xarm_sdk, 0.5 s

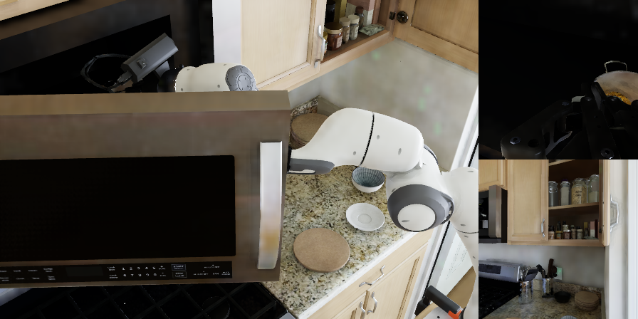R 678 590 684, 83 41 -38, 45 -90 0, 7. Camera -309 922 1353, 64 -42 -65, -55 -83 0
arm.set_servo_cartesian([677.7, 590.4, 683.9, -179.6, -67.8, 26.1])
arm.set_gripper_position(70)

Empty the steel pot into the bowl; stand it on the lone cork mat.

arm.set_servo_cartesian([677.8, 590.4, 685.2, -179.8, -67.9, 26.2])
arm.set_gripper_position(0)
